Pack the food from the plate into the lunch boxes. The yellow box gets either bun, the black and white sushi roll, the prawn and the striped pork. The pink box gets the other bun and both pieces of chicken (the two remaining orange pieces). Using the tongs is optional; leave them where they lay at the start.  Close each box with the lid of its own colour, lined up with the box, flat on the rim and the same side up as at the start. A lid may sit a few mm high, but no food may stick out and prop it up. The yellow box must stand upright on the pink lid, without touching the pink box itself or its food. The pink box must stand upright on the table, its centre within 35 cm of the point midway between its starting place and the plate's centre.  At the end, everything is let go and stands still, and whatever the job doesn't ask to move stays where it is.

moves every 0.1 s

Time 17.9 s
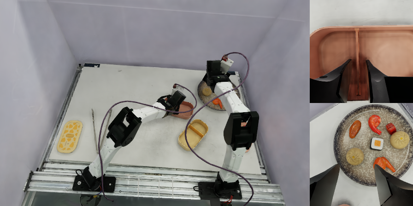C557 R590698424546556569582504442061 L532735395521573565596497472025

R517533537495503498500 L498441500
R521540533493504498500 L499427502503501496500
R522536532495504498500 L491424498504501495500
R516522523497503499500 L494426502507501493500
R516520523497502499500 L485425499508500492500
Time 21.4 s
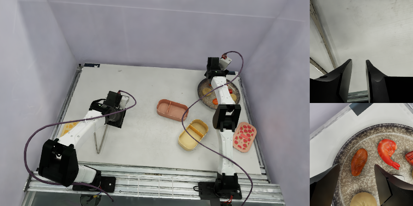C557 R602720448552557564576502435061 L456717357510592539597500475025

R500498501 L499475509513504497500
L501476510513503497500
L503476511513503497500
R499498501 L503475512513503497500
L503475513513503497500
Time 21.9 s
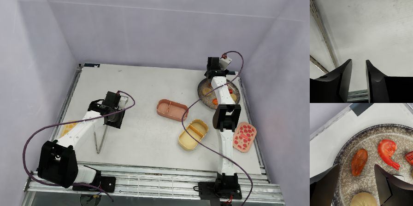C557 R602719448552557564576503435061 L455717356510592538597500474025

L503475513513503497500
R500502499 L503476512512503497500
R500504499 L503481512510502497500
R500504499 L502488510507501498500
R500504499 L502494508504500499500
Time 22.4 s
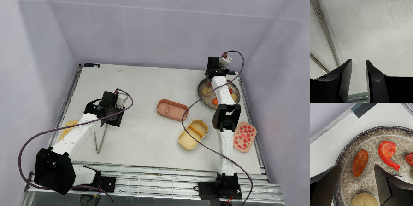C557 R602718449552556564576503435061 L456712358514587547596500472025

R500504499 L502497505
R500504499 L501497503
R500504499 L501498502
R500504499 L501498501
R500504499
R500504499
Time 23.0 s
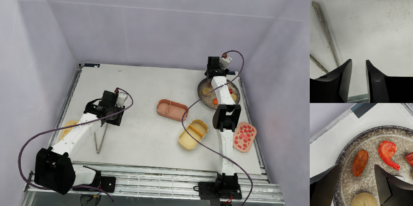C557 R602718449552556564576503435061 L456711359514587548596500472025

R500503499
R500503499
R500503499
R500503499 L499502499
R500503499
R500502499
R500502499
hold
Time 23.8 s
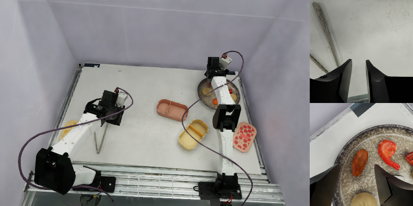C557 R602719449552557564576503435061 L456711359514586548596500472025

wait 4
R500509500499500500500
R501518501498500501500
R502526501
R502527503498500501500
R502521504
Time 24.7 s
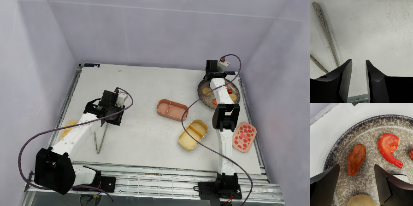C557 R602728447552561560576499435061 L456711359514586548596500472025

R501512507
R501504508505499501500
R501499509506499501500
R501498508505499501500
R501492508505499501500
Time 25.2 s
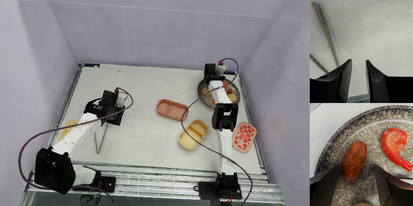C557 R603734447552561560576499435060 L456711359514586548596500472025

R501495506504499501500
R501498505503499501500
R500501504503499501500
R500501503
hold
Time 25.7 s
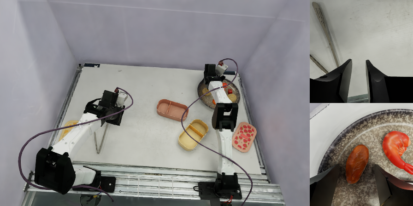C557 R603734449553558562575501434060 L456711359514587548596500472025

hold
hold
R500501500499498501460
R500501500499498501460
R500500499499499501472
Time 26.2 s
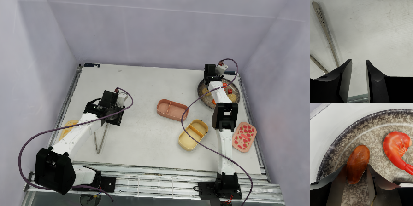C557 R603734449553558562576501435034 L456711359514587548596500472025

R500500499499499501487
R500500499499499501487
R500500499499499501487
R500494499
R500487499
R500473498
R500459498
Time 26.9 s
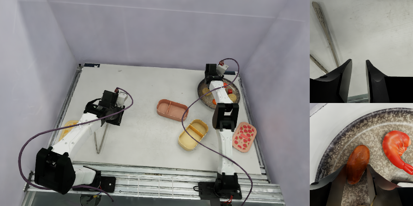C557 R603734448550561561577501436034 L456711359514587548596500472025

R493448497501497500490
R486442497503494500490
R478453486501491501490
R471450480501488501490
R467441479504487502490
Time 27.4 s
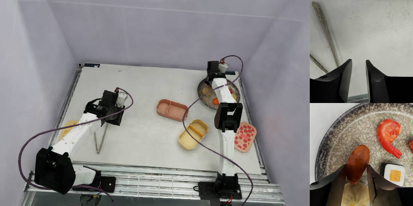C557 R599728440543569558581498442034 L456711359514587548596500472025

R461432486509486503490
R457434489511485503490
R456442488510485503490
R458450485509486502490
R459453485509487502490
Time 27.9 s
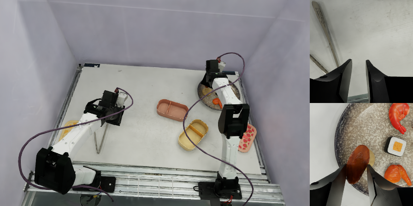C557 R586716430529572563589503455034 L456711359514587548596500472025

R459454483509488502490
R459452484509488502490
R459453483509489501490
R459454482509489501490
R460459479508490501490
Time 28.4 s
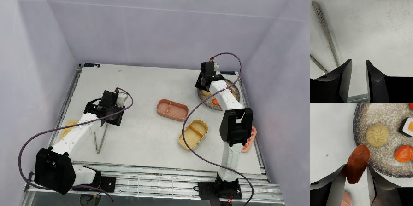C557 R573709419518574565595506468034 L456711359514587548596500472025

R460462478507490500490
R461464477507491500490
R461466476506492500490
R461470474505492499490
R461472474505493499490
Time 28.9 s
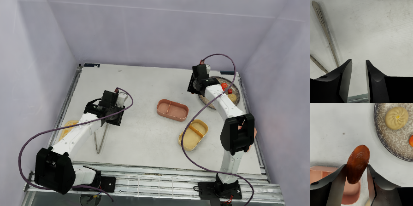C557 R558704409509574566598506480034 L456711359514587548596500472025

R461476473505494499490
R462479473506496499490
R464483474506497499490
R465486476507499498490
R468493481508500498490
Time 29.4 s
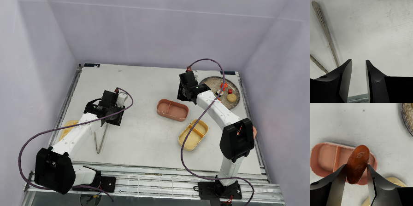C557 R544705397502576565599505490034 L456711359514587548596500472025

R470499484508500498490
R476507491509501498490
R480507500511502499490
R485500507512503501490
R488498513513503501490
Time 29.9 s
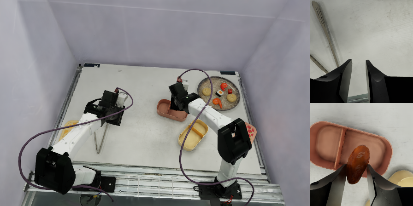C557 R536716388502578562600501495034 L456711359514587548596500472025

R491497515512503501490
R492498515511502501490
R492499514510502500490
R491499513510502500490
R491499513509502499490
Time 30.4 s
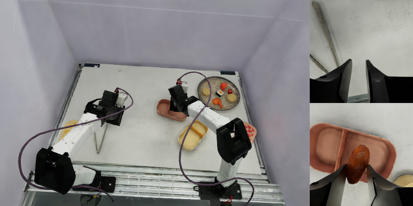C557 R535719389501576565600502495034 L456711359514587548596500472025

R492499512509502499490
R493499512508502499490
R495500511508502499490
R495501511508502499490
R494499511508502499490
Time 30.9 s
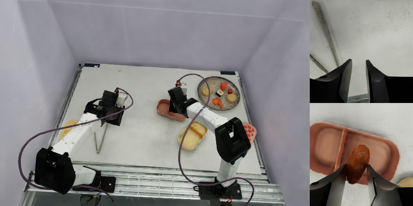C557 R535722389501576565600502496034 L456711359514587548596500472025

R494496512507502499490
R494493512507502499490
R494492512507502499490
R494491512508502499490
R494491512508502499490
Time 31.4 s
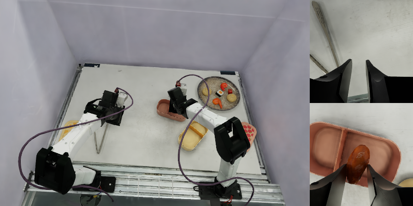C557 R534723389502575566600502495034 L456711359514587548596500472025

R494491511507502499490
R496492508505501499490
R498493507504501500490
R499493506
R498493505
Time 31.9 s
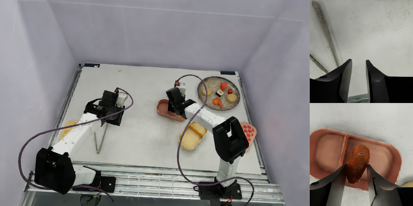C557 R534722391504571570600501494034 L456711359514587548596500472025

R499495502
R499497501
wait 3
R503505500499501500490
R506510501499502499490
R506518501
R505525501
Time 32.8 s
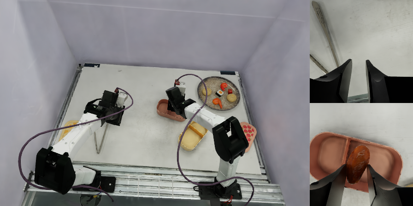C557 R533721392503570571600502494034 L456711359514587548596500472025

R505529499
R506528497
R507526496
R506522496
R507521496
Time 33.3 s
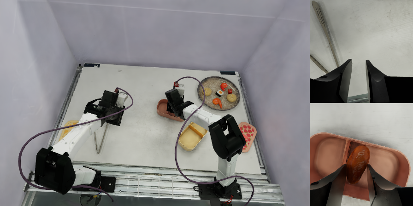C557 R532727393503570571600502494034 L456711359514587548596500472025

R507522495
R508521495
R508521494
R508521494
R508519494498501498490
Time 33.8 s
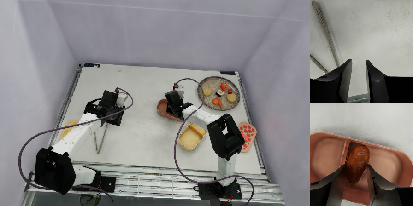C557 R532729393503570572600502494034 L456711359514587548596500472025

R508517494498501498490
R508515494497501498490
R508514494497501498490
R508514494497501498490
R508514494497501498490
R507513494497501498490
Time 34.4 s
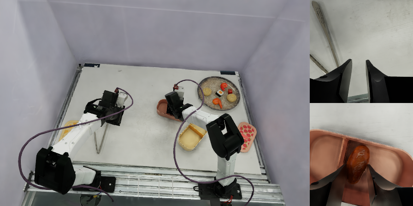C557 R533732392503570571600502494034 L456711359514587548596500472025

R506509496
R504504499
R502500501
R502499501
hold
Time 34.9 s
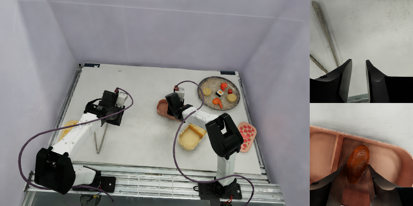C557 R534734392505571570600500493034 L456711359514587548596500472025

hold
hold
hold
R499499500500500501514
R500499500500500500510
R500499500500500500509
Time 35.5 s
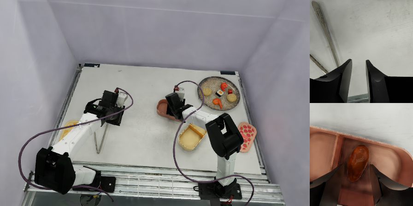C557 R534734392505571570600500493044 L456711359514587548596500472025

hold
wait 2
R500489500
R500480500
R500465500
R498450501
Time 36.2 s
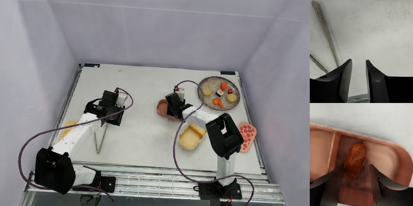C557 R535733391506573568600498493044 L456711359514587548596500472025

R504440506503500502500
R512439507503500502500
R527453508502499501533
R537467509500497499533
R540479508498495499523
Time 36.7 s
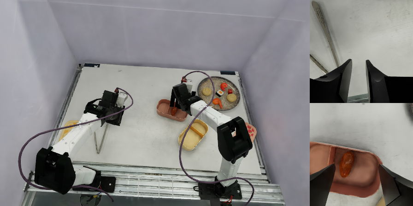C557 R544718396509571570599500488076 L456711359514587548596500472025

R539484507498493499500
R537487506497492499500
R535489505497491499500
R535491505497490500500
R534492505497490500500
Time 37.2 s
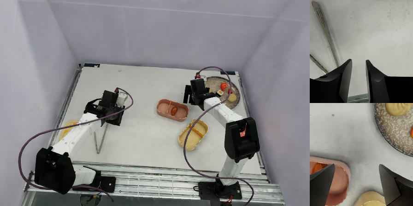C557 R563717400510573568599497488077 L456711359514587548596500472025

R534492506497489501500
R533492506497489501500
R532493508497489502500
R532493510497489502500
R530495513496489502500
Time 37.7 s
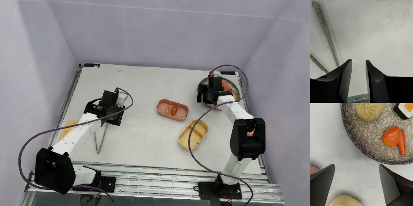C557 R581717403508576564600497491077 L456711359514587548596500472025

R530498516496488502500
R530505515494488502500
R527508512493488503500
R516505508494489503500
R510504507495490503500
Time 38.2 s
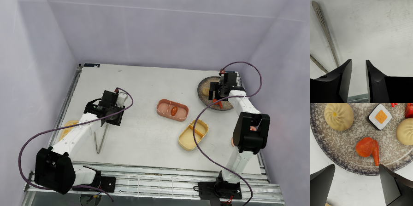C557 R597719407506580560600497494077 L456711359514587548596500472025

R506503506496490503500
R506503508497491503500
R507503507497492503500
R505502506498493503500
R500501505498492503500
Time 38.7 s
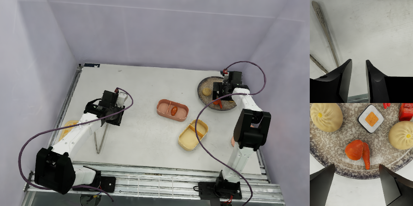C557 R603722409504583556600497497077 L456711359514587548596500472025

R497501505499492503500
R496502505499493503500
R497503505499493503500
R498504506499494503500
R498502506499494503500
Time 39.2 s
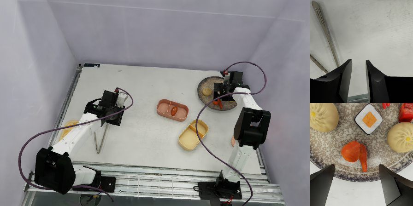C557 R605724409502584554600498499077 L456711359514587548596500472025

R496499505500494503500
R494497504500494503500
R492495504501494503500
R492495504501495503500
R492495505501495503500
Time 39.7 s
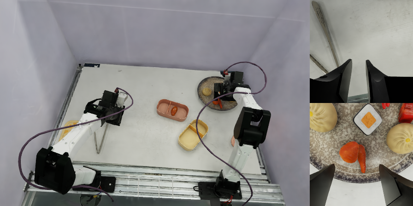C557 R605725410501584554600498501077 L456711359514587548596500472025

R493496504501496503500
R495498502500497502500
R496501500
R498502499
hold
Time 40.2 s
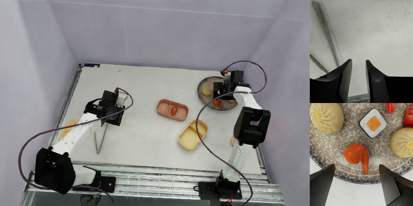C557 R603724411497584554600501504077 L456711359514587548596500472025

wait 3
R497505501
R493509502500499499500
R494517502
R496523501
R496523501
R497523499
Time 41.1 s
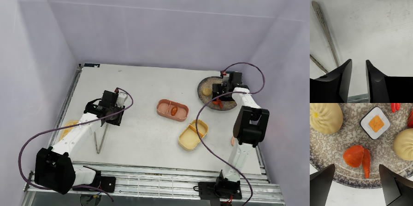C557 R603728411497584554600501505077 L456711359514587548596500472025

R497520500
R497518501
R497517500
R497517500
R497517499
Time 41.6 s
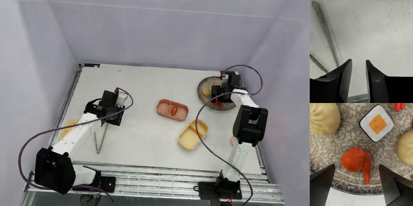C557 R603732411497584554600501505077 L456711359514587548596500472025

R497517499
R497515499
R497512499
R497509499
R497508498
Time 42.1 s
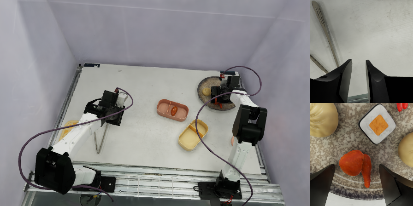C557 R603734411497584554600501505077 L456711359514587548596500472025

R497508498
R497508497
R497507497
R498504499
R499503498
